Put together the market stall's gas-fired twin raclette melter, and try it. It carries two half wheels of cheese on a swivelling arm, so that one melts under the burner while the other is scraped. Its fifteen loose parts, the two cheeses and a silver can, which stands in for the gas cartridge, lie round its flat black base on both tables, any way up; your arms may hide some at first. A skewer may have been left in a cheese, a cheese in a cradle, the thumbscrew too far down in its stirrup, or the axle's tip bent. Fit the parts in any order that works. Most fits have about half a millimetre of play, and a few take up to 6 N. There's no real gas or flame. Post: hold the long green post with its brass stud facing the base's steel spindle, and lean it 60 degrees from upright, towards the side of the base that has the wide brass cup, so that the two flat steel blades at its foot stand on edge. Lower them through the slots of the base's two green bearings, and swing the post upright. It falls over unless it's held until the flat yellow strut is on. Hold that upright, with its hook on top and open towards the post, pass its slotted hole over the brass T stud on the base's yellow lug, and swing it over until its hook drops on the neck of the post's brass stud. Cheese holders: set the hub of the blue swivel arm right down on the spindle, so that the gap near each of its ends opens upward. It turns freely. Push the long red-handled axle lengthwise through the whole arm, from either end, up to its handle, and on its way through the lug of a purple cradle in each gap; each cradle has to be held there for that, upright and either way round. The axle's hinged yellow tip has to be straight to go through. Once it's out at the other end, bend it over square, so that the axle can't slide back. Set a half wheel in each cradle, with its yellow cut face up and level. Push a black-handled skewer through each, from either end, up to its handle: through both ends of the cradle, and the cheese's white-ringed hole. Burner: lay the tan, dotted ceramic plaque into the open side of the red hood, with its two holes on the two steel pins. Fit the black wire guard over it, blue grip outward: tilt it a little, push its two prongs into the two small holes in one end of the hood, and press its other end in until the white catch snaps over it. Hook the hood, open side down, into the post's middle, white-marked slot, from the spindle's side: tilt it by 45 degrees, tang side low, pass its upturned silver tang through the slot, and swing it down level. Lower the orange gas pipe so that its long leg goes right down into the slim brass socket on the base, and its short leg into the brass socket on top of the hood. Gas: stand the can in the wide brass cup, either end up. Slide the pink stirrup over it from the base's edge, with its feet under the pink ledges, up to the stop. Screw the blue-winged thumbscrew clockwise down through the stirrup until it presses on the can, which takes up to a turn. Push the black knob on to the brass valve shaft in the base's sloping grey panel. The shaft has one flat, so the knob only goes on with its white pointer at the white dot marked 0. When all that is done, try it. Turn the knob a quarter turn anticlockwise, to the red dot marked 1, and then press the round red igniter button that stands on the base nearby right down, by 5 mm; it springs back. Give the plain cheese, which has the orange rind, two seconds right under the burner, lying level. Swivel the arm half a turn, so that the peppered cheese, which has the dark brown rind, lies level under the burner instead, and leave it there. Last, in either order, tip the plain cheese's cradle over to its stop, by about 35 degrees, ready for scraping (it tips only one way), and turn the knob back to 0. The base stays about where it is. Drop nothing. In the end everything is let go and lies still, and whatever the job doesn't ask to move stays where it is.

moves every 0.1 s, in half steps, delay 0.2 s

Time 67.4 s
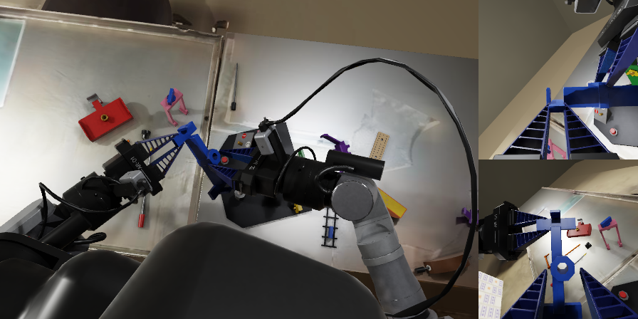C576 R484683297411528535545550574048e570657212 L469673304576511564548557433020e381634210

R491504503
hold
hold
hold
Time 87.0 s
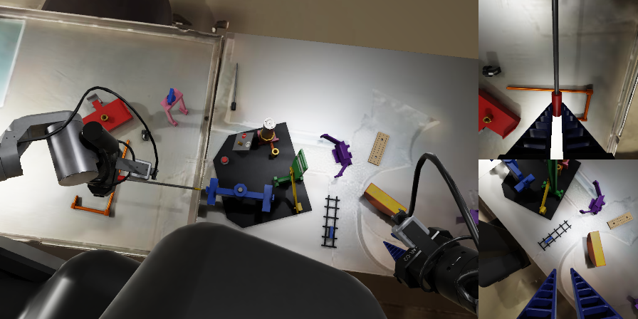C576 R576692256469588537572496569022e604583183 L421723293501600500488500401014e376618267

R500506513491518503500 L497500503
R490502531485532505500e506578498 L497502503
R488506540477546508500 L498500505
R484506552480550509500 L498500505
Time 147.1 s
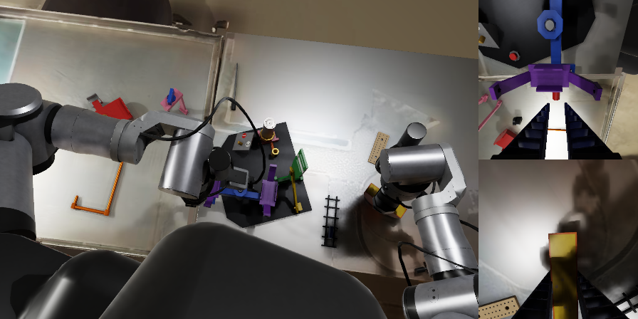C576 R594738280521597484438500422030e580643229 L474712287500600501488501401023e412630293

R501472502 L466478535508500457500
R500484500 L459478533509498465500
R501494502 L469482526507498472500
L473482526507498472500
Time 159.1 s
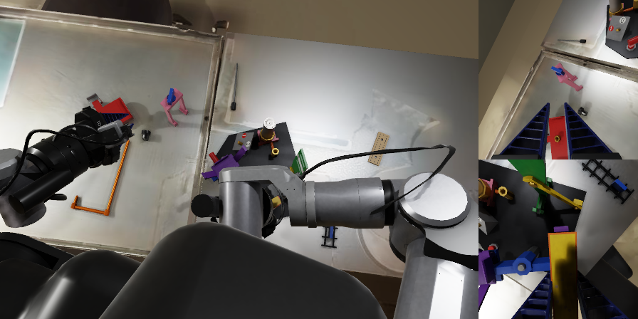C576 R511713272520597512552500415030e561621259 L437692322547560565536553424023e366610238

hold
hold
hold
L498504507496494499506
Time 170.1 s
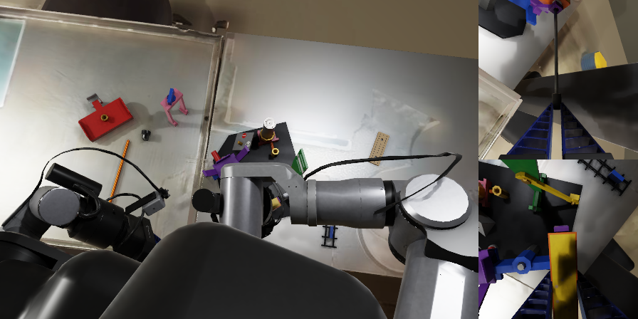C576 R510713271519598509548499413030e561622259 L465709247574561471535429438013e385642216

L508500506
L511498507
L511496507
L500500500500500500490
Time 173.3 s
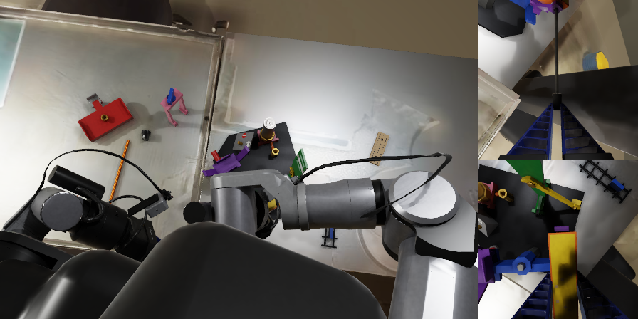C576 R510713271523596514552500415030e558622260 L466709246572563472538430439012e385642215

L504502501
L505502502
L505502502
L505502502
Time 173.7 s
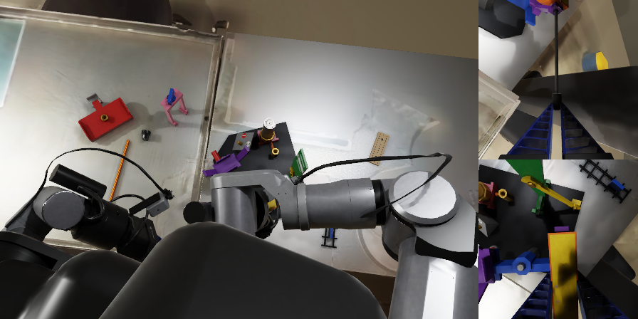C576 R510713271523596514552500415030e558622260 L467709246573563472537430439012e385642216

L508502504
L508502504
L506502504
L506502504
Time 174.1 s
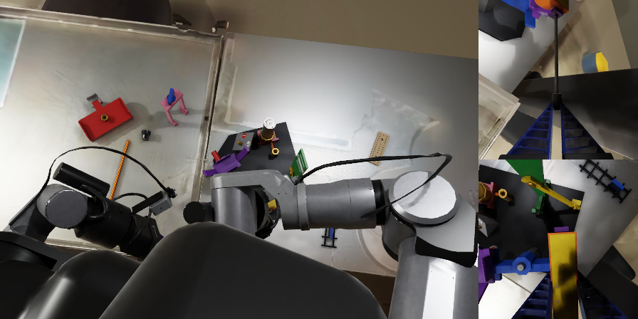C576 R510713271523596514552500415030e558622260 L468709247573563472537430439012e386643217

L508504504
L504504501
hold
hold
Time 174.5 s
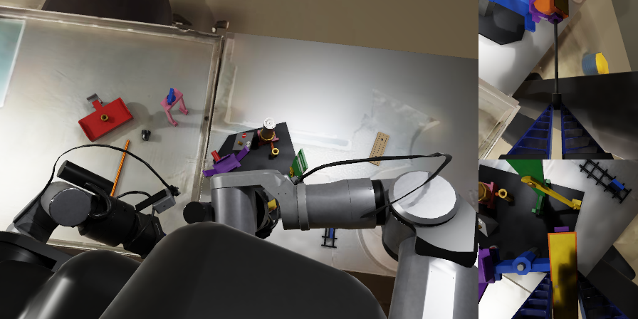C576 R510713271523596514552500415030e558622260 L470709248573563472537430439012e386644218

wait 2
L506502504
L516502509
L527500518
L533500522
L536500524
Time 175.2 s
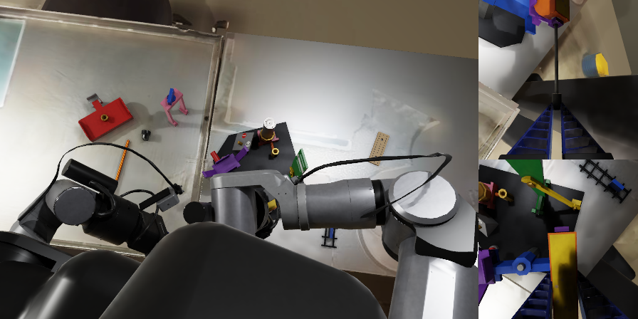C576 R510713271523596514552500415030e558622260 L472709249573563472537430440012e388646220

L535500522
L535498522
L537498521
L538500523
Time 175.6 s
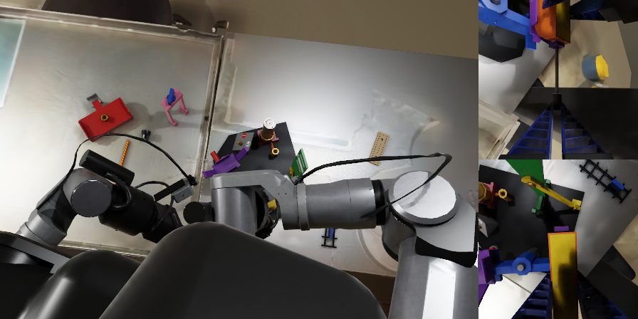C576 R510713271523596514552500415030e558622260 L479709254572563472538430440012e391651225

L535500522
L525500517
L517500511
L508500506
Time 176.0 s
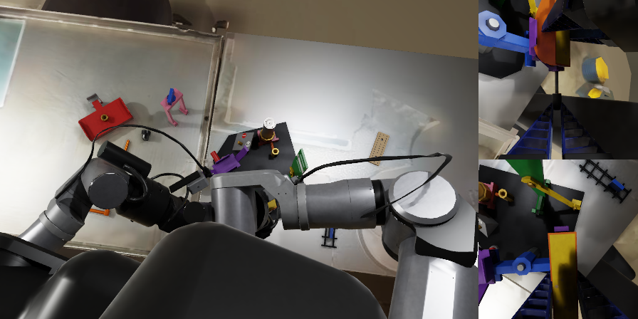C576 R510713271523596514552500415030e558622260 L487709258573563472537430440012e396655231

hold
hold
hold
L503500503
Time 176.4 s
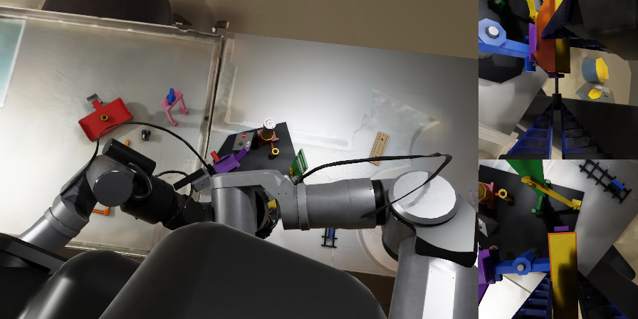C576 R510713271523596514552500415030e558622260 L488709259573563472537430439012e397656232

L506500504
L508500506
L508500506
L508500506
L505500502
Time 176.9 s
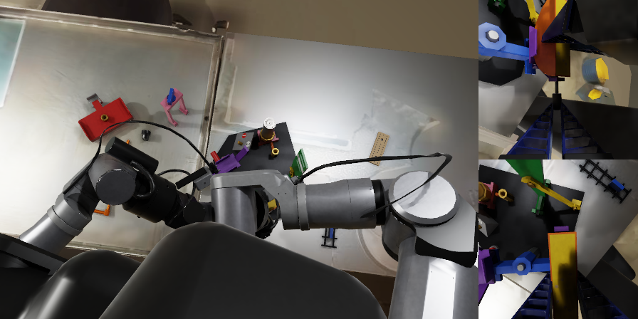C576 R510713271523596514552500415030e558622260 L489709260573563472537430440012e398657233

L505500502
L506500504
L506500504
L506500504
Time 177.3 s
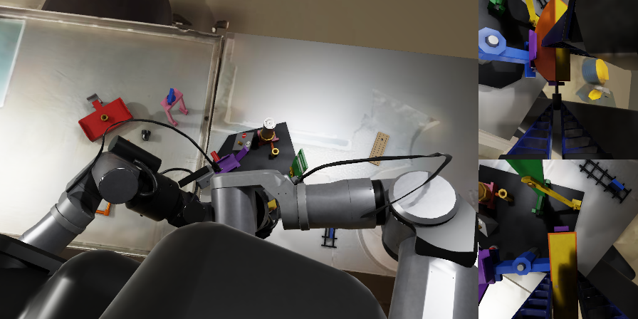C576 R510713271523596514552500415030e558622260 L491709260573563472537430439012e399657234

L506500504
L508500504
L506500504
L506500504
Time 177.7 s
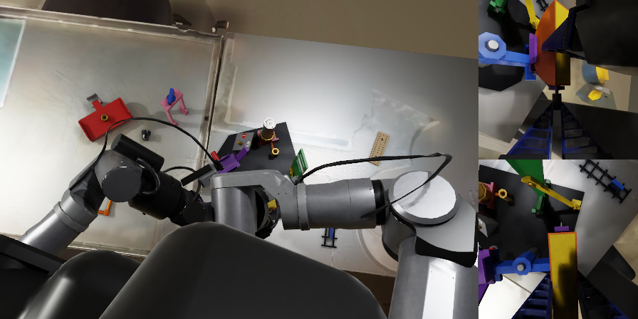C576 R510713271523596514552500415030e558622260 L492709261573563472537430439012e399658235

L506500504
L506500504
L503500503
hold
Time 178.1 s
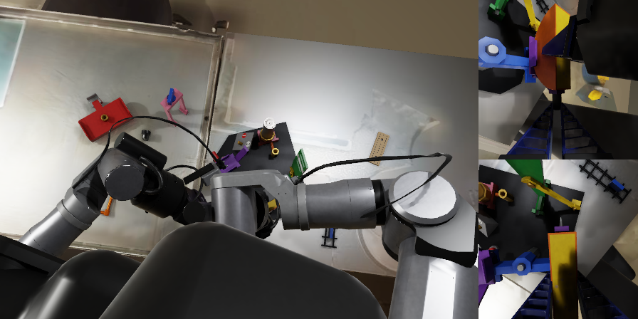C576 R510713271523596514552500414030e558622260 L493709262572563471537430439012e400658236

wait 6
R498500501500500500516 L503498501500500500514
R498500501500500500516 L503498501500500500509
R500500500500500500514 L503498501500500500505
R505500502
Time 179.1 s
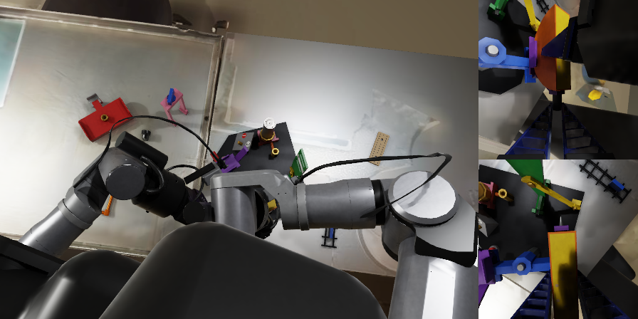C576 R510713271523596514552500415038e558622260 L493709262572563471537430440018e401659237

R505500502
R507500502
R507500502
R505500502 L491492503
R505500502 L481484507
R502488499 L469472513
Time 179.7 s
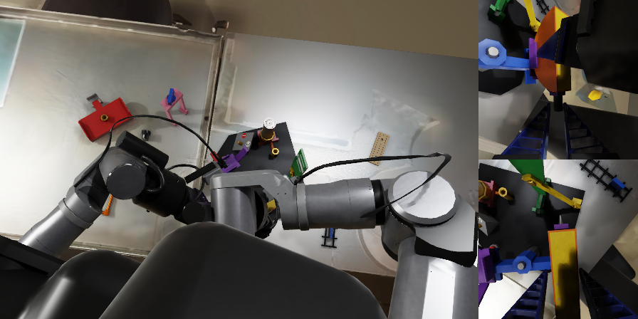C576 R510713271523596514552500415046e558622260 L493709262572563471538429440021e400658237

R499474498 L461464516
R495456498 L469472515
R492444496 L480482509
R518452504 L490490501
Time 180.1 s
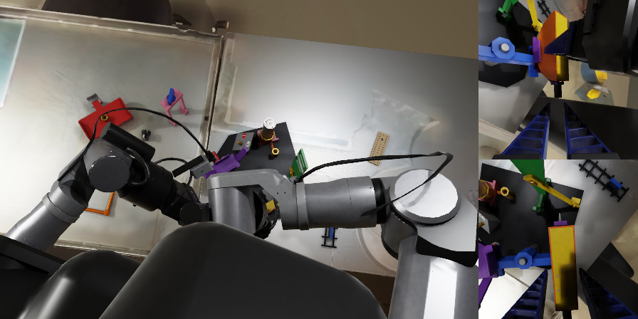C576 R509711270523596514552500415046e558621260 L488704264572563471537429440021e397656238

R547466513e542450500 L496496501
R585476519e571444486
R610480524
R626492516503502501500
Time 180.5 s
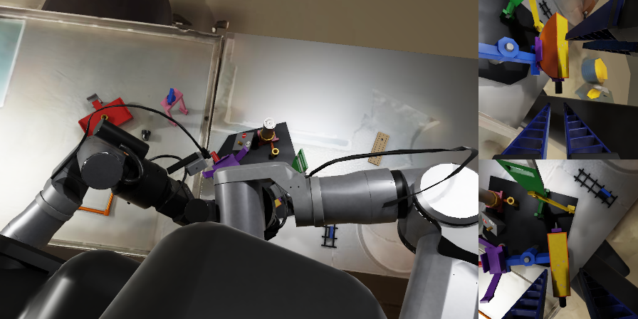C576 R514701271522596514552500415046e564613260 L486702265572563471538429440021e395655238

R628498509504502505500
R631510499505502509500
R630520495509504514500
R629530481508506512500
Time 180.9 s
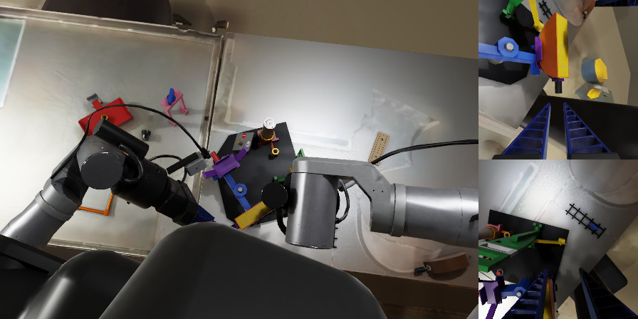C576 R539699275519597517552505415046e586604247 L485702265572563471538429440021e395655238

R627536475507508508500
R622546466505510502500
R627550463505512496500
R618554451502514489500
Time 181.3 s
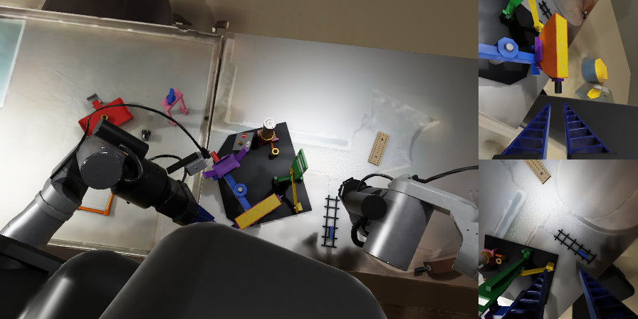C576 R564705273511596524549516414046e602600224 L485702265572563471538430440021e395655238

R616558445502516482500
R607560436500516477500
R609560429500520468500
R599558424500520464500
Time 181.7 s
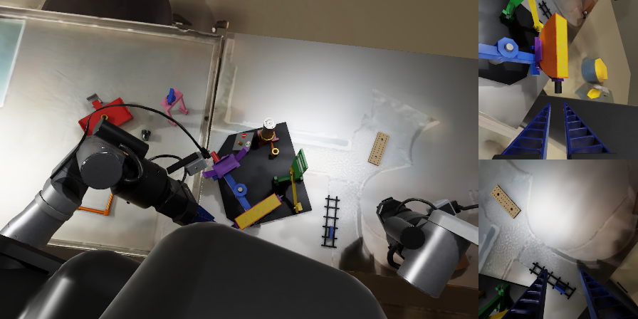C576 R588716265522594527542515411046e606602212 L485702265572563471538430440021e395655238

R592556417499518460500
R578548420498516463500
R568540428498516465500
R556528441498512471500
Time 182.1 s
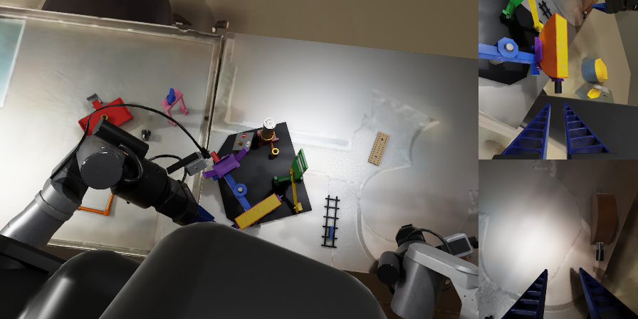C576 R608727251549584524533507406046e605612208 L485702265572563471538430440021e395655238

R544522449498508475500
R534512465498506482500e489534481
R521508476499504490500e493524479
R515500488500504494500
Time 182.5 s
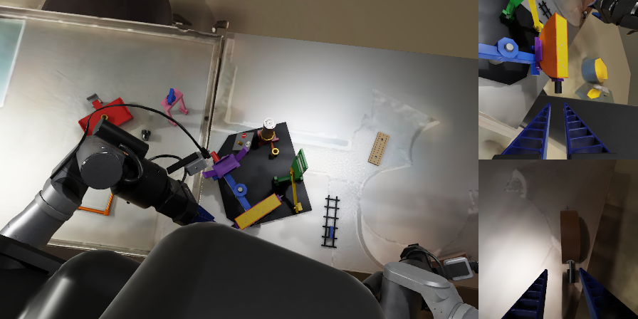C576 R618733240566573519527501404046e602622208 L485702265572563471538430440021e395655238

R507498496
R506498498
R508498497
R508496497
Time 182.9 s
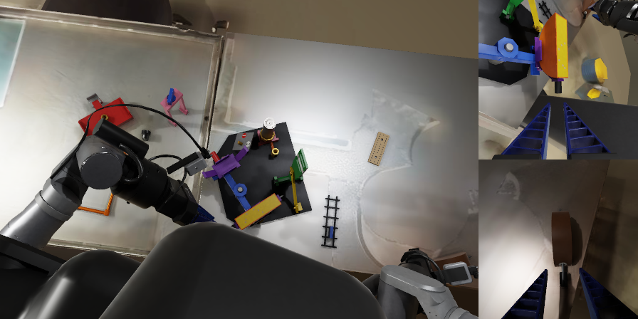C576 R619734238568571518525500403046e601624206 L485702265572563471538430440021e395655238

R508496497
R508498497
R508498497
R508496497
R506496498
R506498498
R506498498
R506498498
R508496497
R508496497
R506498498
R506498498
R506498498
R504498499
R504498499
R504498499
R504498499
R504498499
R504498499
hold
R511506501
R518512504
R525518506
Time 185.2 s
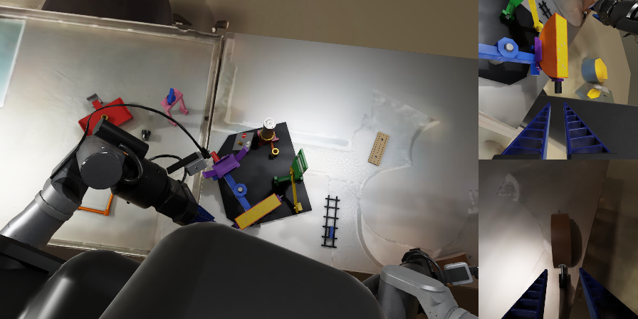C576 R620734238569570517525500403046e601625206 L485702265572563471538430440021e395655238

R530520507
R529522505
R527522505
R527522504
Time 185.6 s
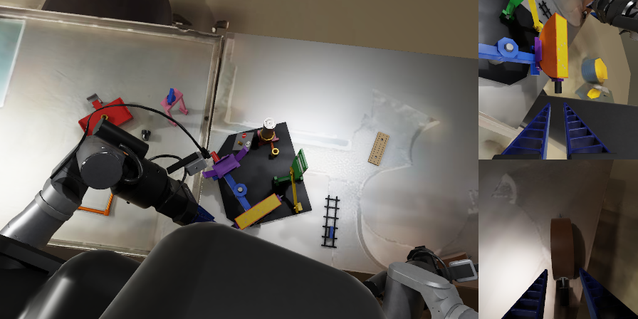C576 R625738240569570518525500403046e601626206 L485702265572563471538430440021e395655238

R527520504
R520518504
R516516503
R508508499
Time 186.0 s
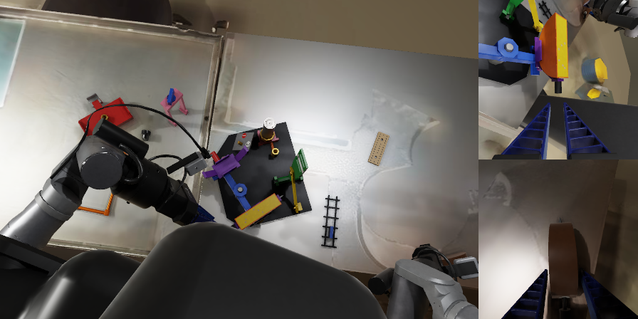C576 R630742241569570518525500403046e599628207 L485702265572563471538430440021e395655238

hold
hold
hold
R500500500498502501460
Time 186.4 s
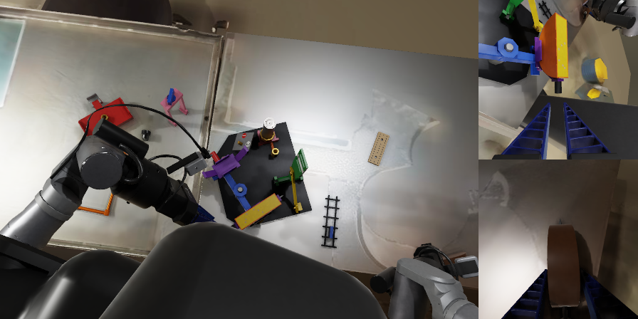C576 R632744241569570518525500403046e599629208 L485702265572563471538430440021e395655238

R500500500498502501460
R499500504500500500469
R501500502500500500470
R501500502500500500470
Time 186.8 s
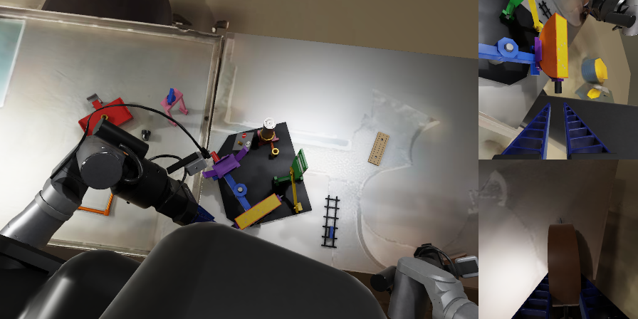C576 R632744241569571516524499403030e599629208 L485702265572563471538430440021e395655238

R501500502500500500470
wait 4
R500486500 L499498511506496500525
R500472500 L501498521511492501525
R487464498502498506490 L502494544523482505514
R470462498502498512490 L505490564532474506500
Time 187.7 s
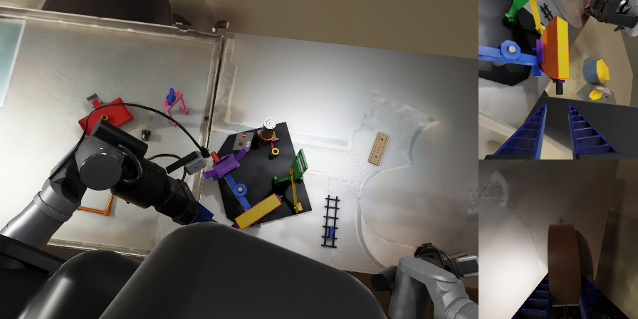C576 R631743241569571516524499403030e599628208 L485702266572564473538431439032e395655238

R439462496502496523490 L510482571542474505500
R414464496503492533490 L509482575548474505500
R392462495504492543490 L512480566551478499500
R380454495506492549490 L514482559552482499500
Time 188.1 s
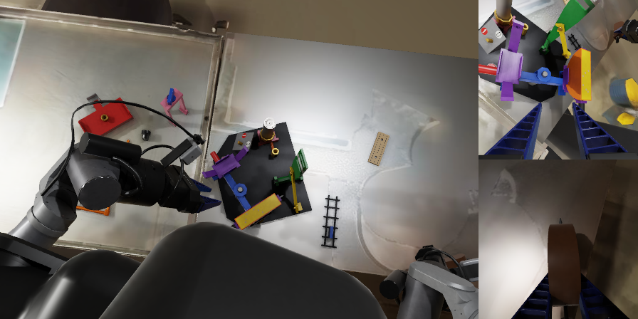C576 R623734240559579518526503404030e604617203 L486700282571571506554452431045e395655230

R376450503511490551490 L513484550552486499500
R377450504513490550490 L516482545554490496500
R378448508514492548490 L514486540554496496500
R377446513515494550490 L511494532552500497500
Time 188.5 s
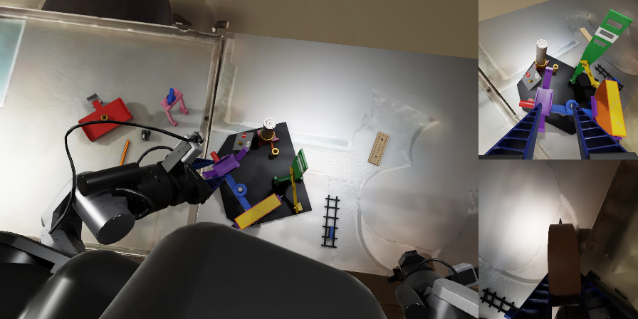C576 R598725239526593526529519406030e607602195 L488696296568559543563483424045e400655217

R381446518517494549490 L509498526552506497500
R385446523520494546490 L510498522552510497500
R385446529525496547490 L510500518550516498500
R386446533526496546490 L515498512550520498500
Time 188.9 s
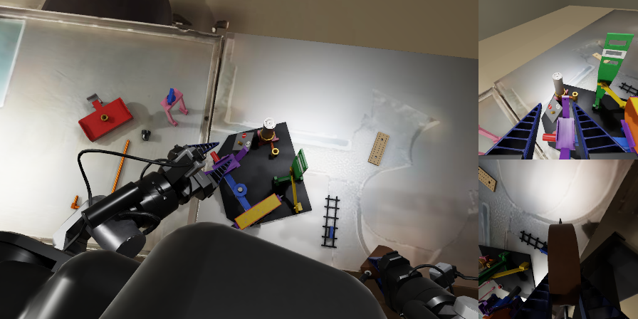C576 R571714243490591539523540411030e606593188 L491691304571533562561514422045e399652213

R416458525520498533490 L515498507550526498500
R439470521515500525490 L516500503548530498500
R446472523514500523490 L515500499544534500500
R449472524516502522490 L515498495542536500500
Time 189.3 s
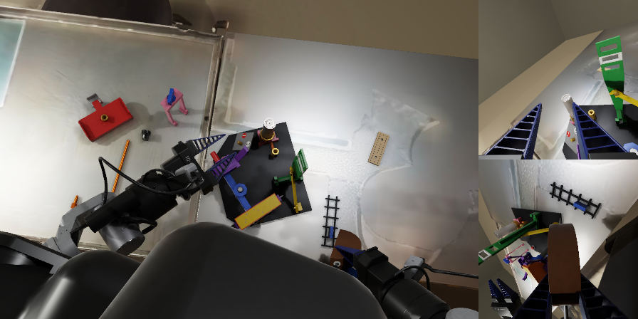C576 R550704250464577553510560421030e605596181 L494688307582506558550543425045e391651229

R429460539524504528490 L516498490541540503500
R409448555531504536490 L517500488538542506500
R408444564534504537490 L516498484534546507500
R415446567534506533490 L516496480532548508500
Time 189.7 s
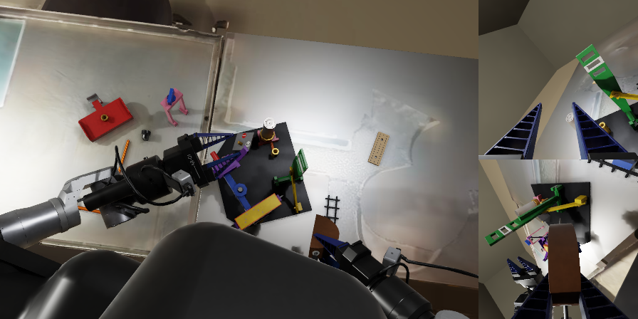C576 R538697256453563562499570429030e602606173 L497686305593492536532563430045e389649248

R427452563533508527490 L515496476531548510500
R438458559529508522490 L516496471527548512500
R453470548523506517490e454568507 L516494467522550514500
R462474538517504513490 L515494465519552517500
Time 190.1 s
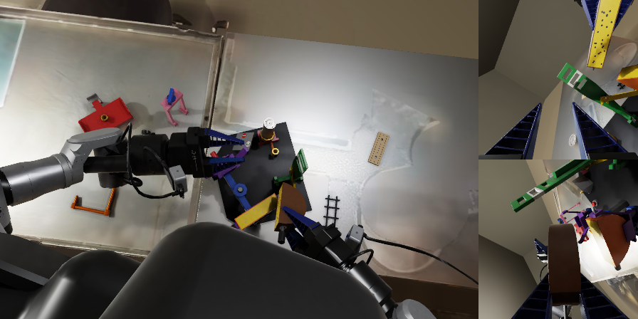C576 R518684272444529578476584452030e589631167 L502684299600493494502582443045e394643269

R474486524510504509490 L513496470516544516500
R482488515508502506490 L512496473513536514500
R493496504 L507500478508524512500
L503500490504516507500
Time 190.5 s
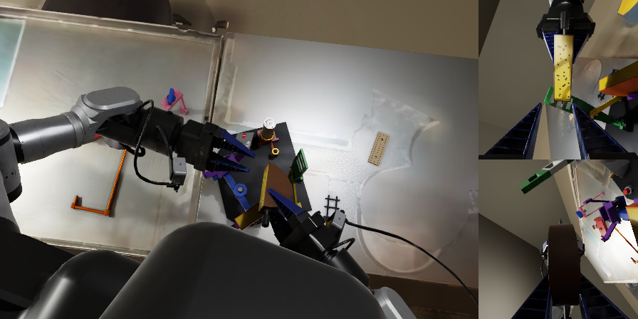C576 R511679279445514582467587463030e582641168 L505682292591507460475587458045e400636283

L499502492501508504500
hold
L497504499
L499504496
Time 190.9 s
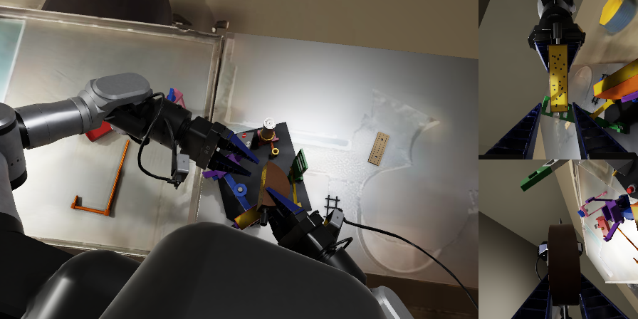C576 R511679279445513582467587464030e581643168 L506681290587512452468588464045e403633288

L499504496
L499504496
L499504496
L499504496
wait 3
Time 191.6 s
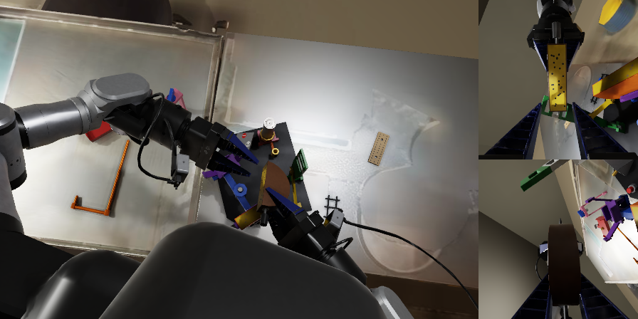C576 R511679279445513582467587464030e581642168 L506682290587512452468587464045e403633287

L509502495
L519502489
L528502482
L530502481
L530502481
L528502484
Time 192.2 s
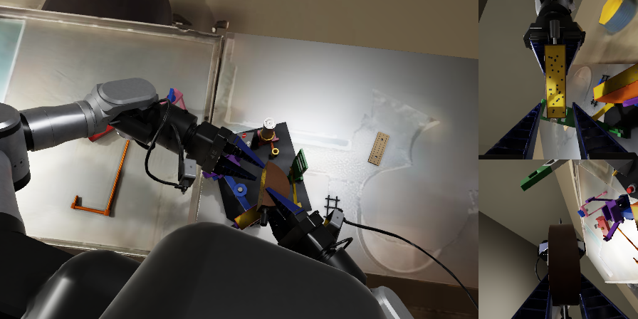C576 R511679279445513582467587464030e581642168 L510683287587512452467587463045e405634287

L525500485
L519500489
L511498494
L504498499
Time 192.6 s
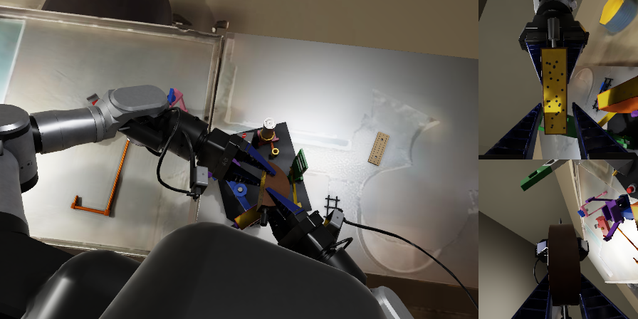C576 R511679279445513582467587464030e581642168 L515684284587512452467587463045e407636287

hold
hold
L500498500502502499460
L500498500502502499460
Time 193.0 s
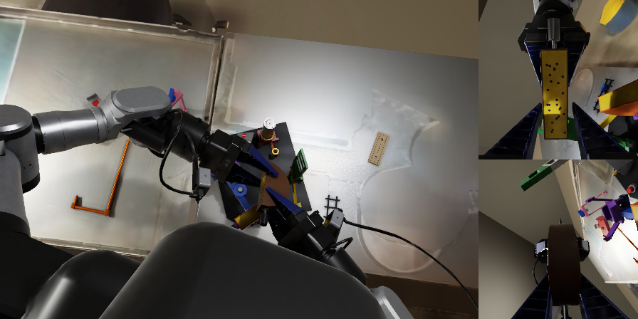C576 R511679279445513582467587464030e581642168 L516684284587512452467587463045e407636288

L501500502499500498469
L498502501500500500470
L498500501500500500470
L498500501500500500470
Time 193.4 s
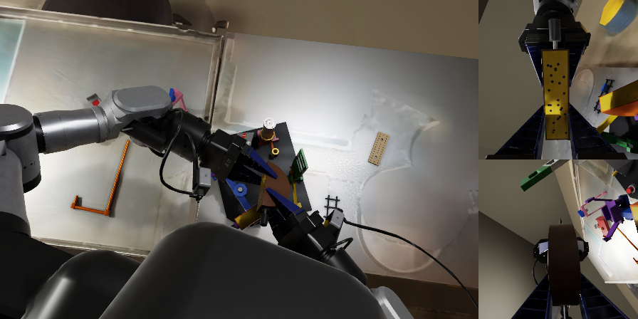C576 R511679279445513582467587464030e581642168 L516683284587512451468587464030e408636288

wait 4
R499500503500500500514
R501500502500500500514
R500500500500500500512
hold
R502504499
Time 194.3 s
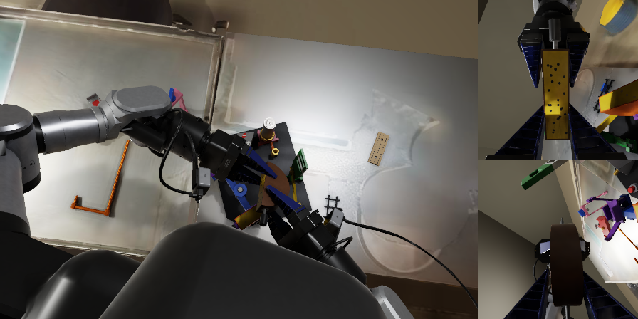C576 R510679280445513582467587464042e581643168 L516683284587512451468587464030e407636288

R502504499
R502504499
R509504489
R516502478
R524498466
R532494457
